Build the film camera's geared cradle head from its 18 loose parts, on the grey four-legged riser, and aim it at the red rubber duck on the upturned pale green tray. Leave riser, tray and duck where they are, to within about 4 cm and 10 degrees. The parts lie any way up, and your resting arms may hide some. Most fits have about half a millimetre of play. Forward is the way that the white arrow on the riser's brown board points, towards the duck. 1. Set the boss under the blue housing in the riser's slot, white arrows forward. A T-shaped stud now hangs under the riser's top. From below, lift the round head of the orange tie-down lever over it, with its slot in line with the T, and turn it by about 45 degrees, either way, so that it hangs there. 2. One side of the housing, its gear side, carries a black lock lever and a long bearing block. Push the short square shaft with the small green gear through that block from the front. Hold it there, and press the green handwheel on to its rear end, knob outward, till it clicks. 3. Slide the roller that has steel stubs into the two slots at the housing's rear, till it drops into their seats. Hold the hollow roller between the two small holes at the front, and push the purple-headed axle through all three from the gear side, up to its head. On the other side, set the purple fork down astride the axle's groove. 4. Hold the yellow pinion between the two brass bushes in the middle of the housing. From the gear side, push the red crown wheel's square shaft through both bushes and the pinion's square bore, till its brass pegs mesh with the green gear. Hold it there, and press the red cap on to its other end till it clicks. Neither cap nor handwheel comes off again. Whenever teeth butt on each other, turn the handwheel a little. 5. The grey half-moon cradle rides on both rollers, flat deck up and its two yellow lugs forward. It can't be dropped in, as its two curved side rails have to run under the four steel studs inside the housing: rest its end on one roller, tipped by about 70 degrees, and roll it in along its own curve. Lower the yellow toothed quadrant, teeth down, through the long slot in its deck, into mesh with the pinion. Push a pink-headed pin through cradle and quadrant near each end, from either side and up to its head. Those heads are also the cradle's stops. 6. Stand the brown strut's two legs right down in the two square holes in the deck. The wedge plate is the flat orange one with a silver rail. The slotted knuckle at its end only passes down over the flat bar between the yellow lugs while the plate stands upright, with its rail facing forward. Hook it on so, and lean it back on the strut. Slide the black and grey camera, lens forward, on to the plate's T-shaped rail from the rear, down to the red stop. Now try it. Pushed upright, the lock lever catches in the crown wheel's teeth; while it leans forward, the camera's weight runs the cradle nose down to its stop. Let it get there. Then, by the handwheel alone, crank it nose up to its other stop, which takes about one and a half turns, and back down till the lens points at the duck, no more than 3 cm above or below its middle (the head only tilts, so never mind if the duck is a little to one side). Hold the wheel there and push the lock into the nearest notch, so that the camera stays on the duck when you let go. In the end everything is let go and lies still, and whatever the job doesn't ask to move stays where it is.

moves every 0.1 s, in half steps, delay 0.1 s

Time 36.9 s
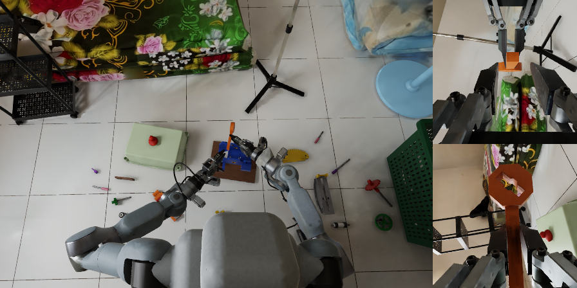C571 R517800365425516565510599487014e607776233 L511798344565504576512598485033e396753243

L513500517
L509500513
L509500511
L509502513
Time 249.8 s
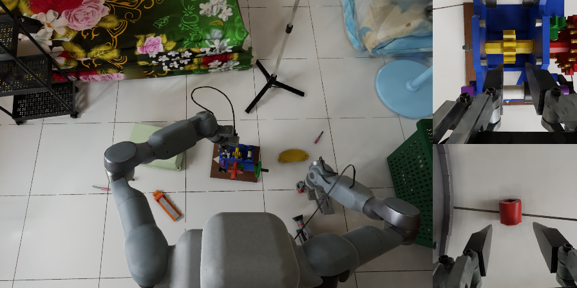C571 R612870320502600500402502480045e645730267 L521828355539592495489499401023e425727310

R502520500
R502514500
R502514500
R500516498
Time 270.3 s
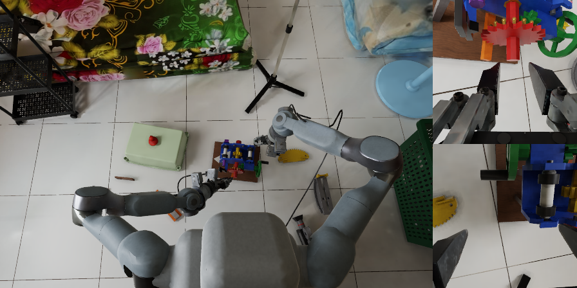C571 R562824357492600499400492505094e624698306 L519834324556570544580441492029e398740277

R603502438498494496500 L502498504
R603504436498494498500 L502498504
R605506438498494498500 L502498504
R603508438498496498500 L502498504
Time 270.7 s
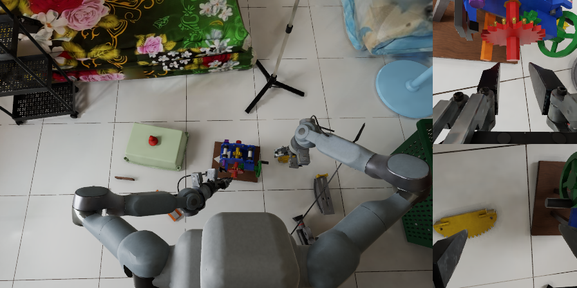C571 R587825343495600498400495499094e640696289 L519833324556570544580441492029e398740277

R603508440498496498500
R603510440498494498500
R605512442498496496500
R605516440498496496500e530492426
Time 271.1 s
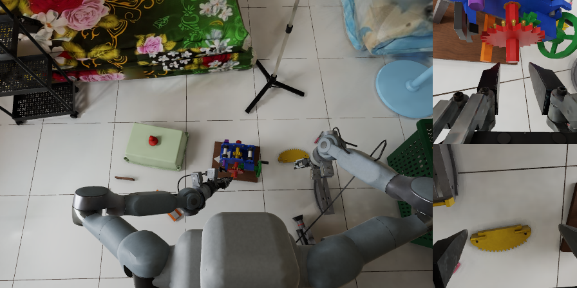C571 R607826333497600497400497496094e648695274 L519833325556570544580441492029e398740278

R603518440e521480439
R607524440498496498500
R611526442498496496500
R594536449498498496500
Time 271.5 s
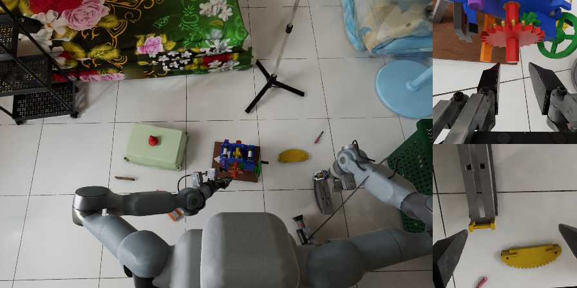C571 R628830321499600497400499491094e653694262 L519833325556570544580441492029e398740278

R578544458
R544546475
R519548485e488494549
R502528496e489492543
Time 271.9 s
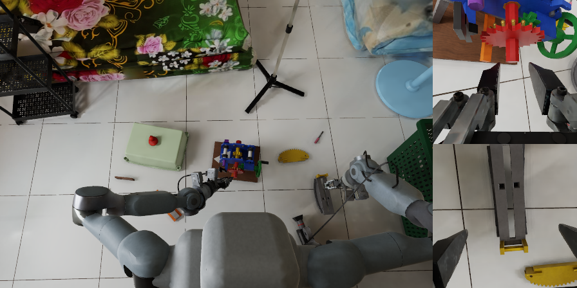C571 R640839315500600497400500491094e654694259 L519833325556570544580441492029e398740278

R506508494
hold
hold
hold
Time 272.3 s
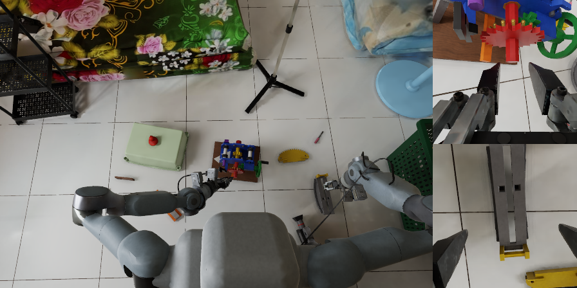C571 R641841314501600496400500491094e652694264 L519833325556570544580441492029e398740278

hold
R500530496500498498476
R498560494500498498476
R499556484498498498482
R501558484496498498495
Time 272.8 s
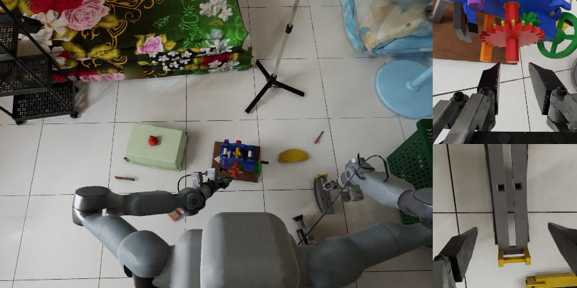C571 R640848314501600497401501490073e650695270 L519833325556570544580441492029e398740278

R499564490e476530556
R501546490
R505538486
R503540490
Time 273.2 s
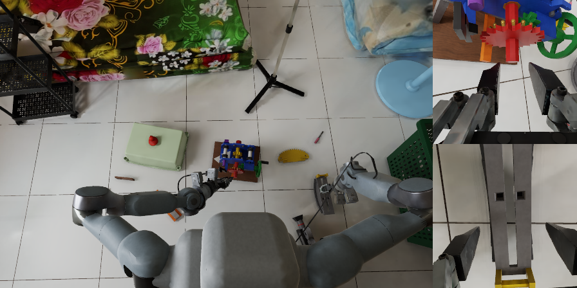C571 R640858313502600496401502489071e647700278 L519833325556570544580441492029e398740278

R499536492
R501530492
R500526496
R500522498
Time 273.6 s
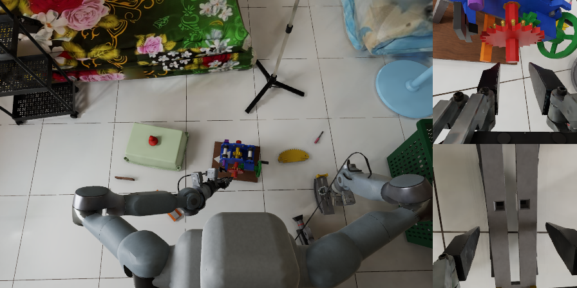C571 R640864312502600496401502489071e645704282 L519833325556570544580441492029e398740278

R500516498
R498516496
R498516498
R498514496
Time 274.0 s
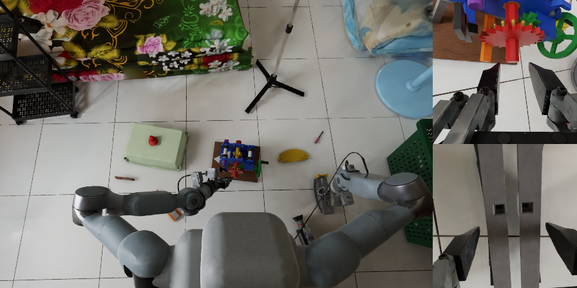C571 R640867312502600496401502489071e643707284 L519833325556570544580441492029e398740278

R500512498
R500512498
R498508498500500498467
R498504498500500498467
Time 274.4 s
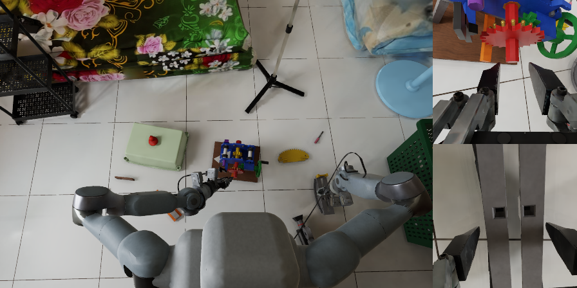C571 R641869312503600496401502489066e642709285 L519833325556570544580441492029e398740278

R496502498500500500477
R496502498500500502487
R496502498500500502487
R498502498500500500487
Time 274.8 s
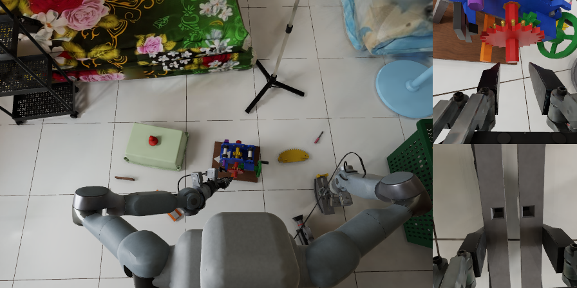C571 R640870312503600496401502489052e642709285 L519833325556570544580441492029e398740278

R498502498
R498502498
R496502498
R496502498
R496502498
R496502498
R496502498
R496502498
R496502498
R496502498
R496502498
R496502498
R496502498
R496484498 L498474502500500498540
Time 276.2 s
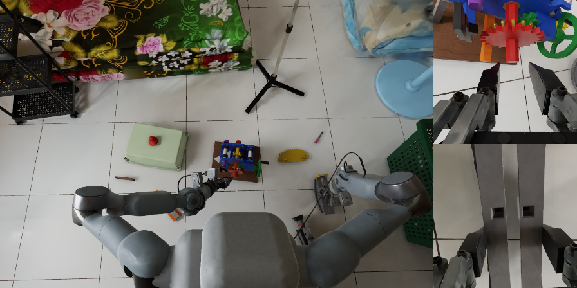C571 R641870312503600496401503489052e643708284 L519833325556570544580441492029e398740278

R496468498 L498446504500500498540
R486432505504496504490 L488420529497502490540
R469404512507492509490 L484408549495506482540
R436400525515486517490 L445436588494502469530
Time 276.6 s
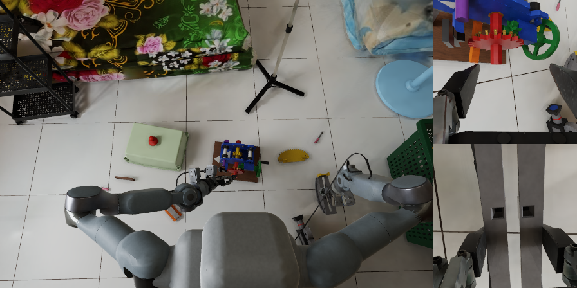C571 R639860311502600497401502487052e646702279 L518822327561568540577436492077e394735276

R411406535518480525490 L426466601491500457517e467472457
R395414536520478530490 L385498609491490461505e477490458
R395422540522478528490 L380500597491486459500
R391428540522476530490 L386504575493488465500
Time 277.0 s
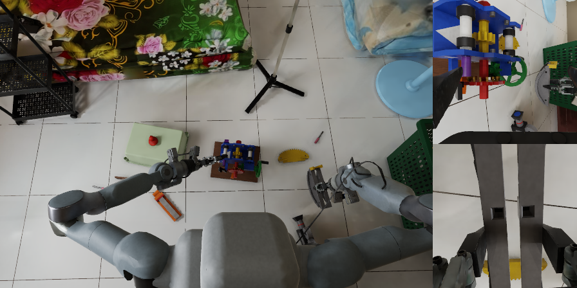C571 R623842317485599508405488472052e652694264 L505813345580547537552415496100e388729270

R391430540522474530490 L393506566496486474500
R393434540522474528490 L422512544497488482500
R390436542522474530490 L446522528499492488500
R388438543522474530490e500508502 L477516510498498494500
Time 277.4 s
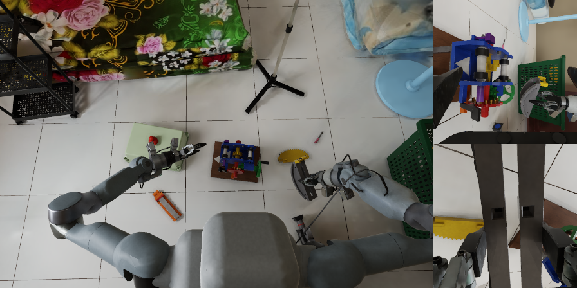C571 R600829325462591518416475452052e654693258 L487812356585532542534406501100e388730268

R390442542522474528490e497510516 L488512503
R387446537522474528490 Le501506492
R387450535522474528490
R387452535522474526490
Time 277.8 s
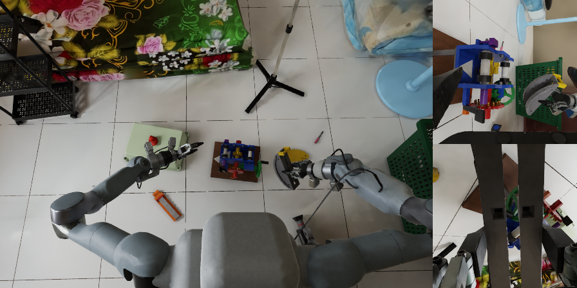C571 R578817333441577523433469433052e653694263 L485814357585531542533406502100e388732268

R391456536522474524490 L500504496
R389458537522474524490 L500504496
R389460539520476524490e471528564
R387464539522476522490e469534564
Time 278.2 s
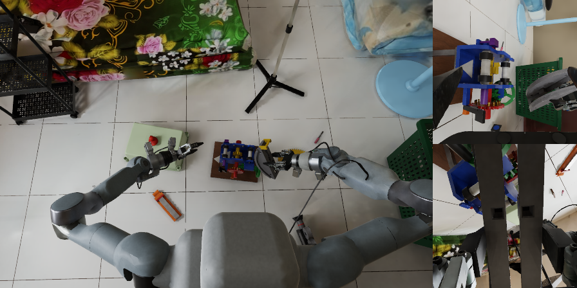C571 R554807341424562521453471417052e647695276 L485814357585531542533406502100e388732268

R386466541524476522490
R385470539523478520490
R386474541523480518490
R384484543525480516490
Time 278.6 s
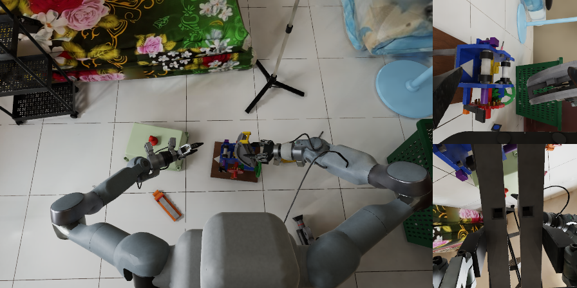C571 R531800349413546517472480406052e639702291 L485814357585531542533406502100e388732268

R384494545525480514490
R407530539521484510490e436572551
R431560533517488507490e439588535
R479564518508496505490
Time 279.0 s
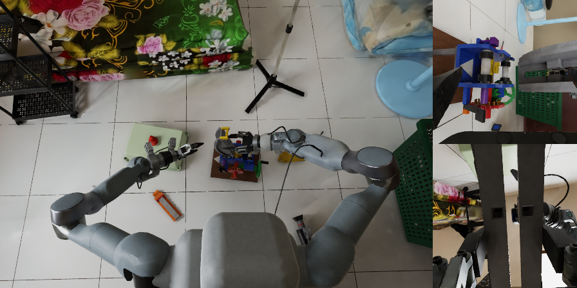C571 R509802357407536511486495401052e626712303 L485814357585531542533406502100e388732268

R511546509
R522528506
R510514501e509526485
R502506498e509520487
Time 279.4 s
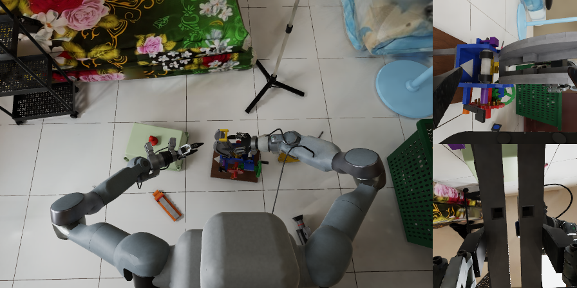C571 R510811358407535511487497401052e622720305 L485814357585531542533406502100e388732268

hold
hold
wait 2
R498504498
R498512498498498498490
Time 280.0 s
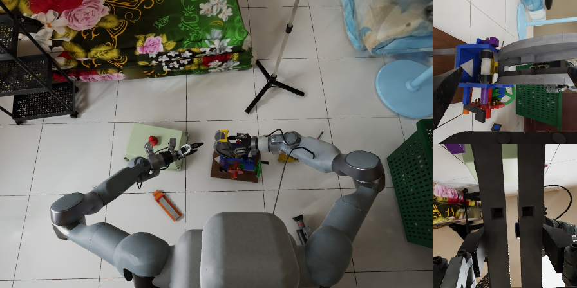C571 R510812358407534511487497401052e622722303 L485814357585531542533406502100e388732268

R498512498
R498508498e503516490
R500506500e507520487
R502502504
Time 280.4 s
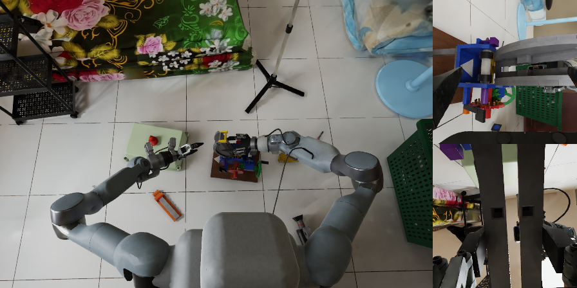C571 R509813358407536509489496401052e622724303 L485814357585531542533406502100e388732268

R501500510
R501500508
R500500506
R498500506e503514492
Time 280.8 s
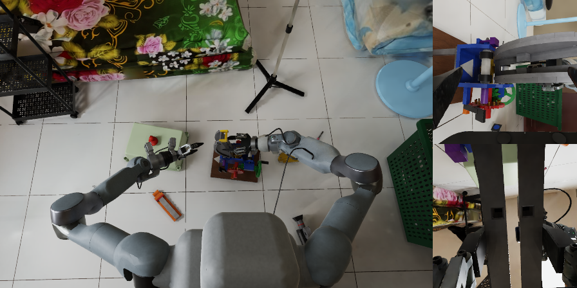C571 R510814359407535510488496401052e622726302 L485814357585531542533406502100e388732268

R498502504502500500490e505518488
R500504500504502500490
R502506496506502498490
R500504494506502498490
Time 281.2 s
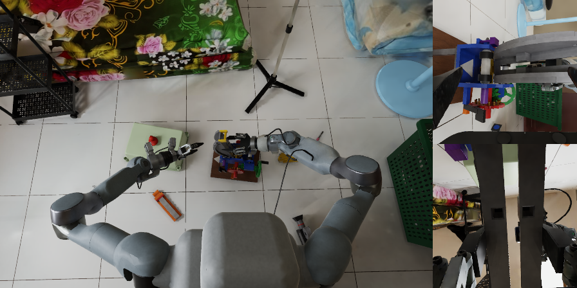C571 R509814359407535510488498401052e623728301 L485814357585531542533406502100e388732268

R500504494
R500502494504500500490
R500502494e507512487
R500502496e507510489
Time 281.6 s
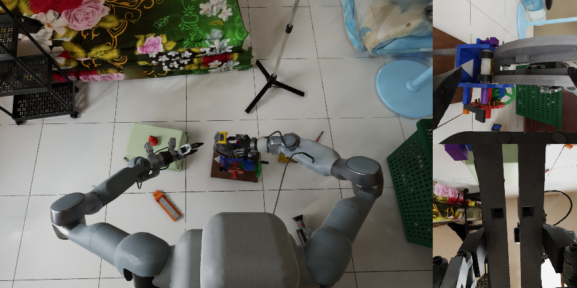C571 R509814358407535512488502401052e624728300 L485814357585531542533406502100e388732268

hold
hold
hold
R500508496499500492490
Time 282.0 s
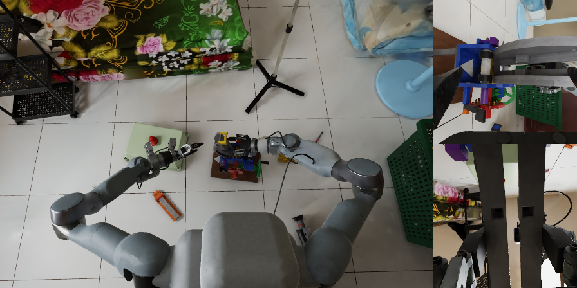C571 R510814358407535512488502401052e624728299 L485814357585531542533406502100e388732268

R504514496499498482490
R506516496498498478490
R506514496498500478490
R502508496499500486490
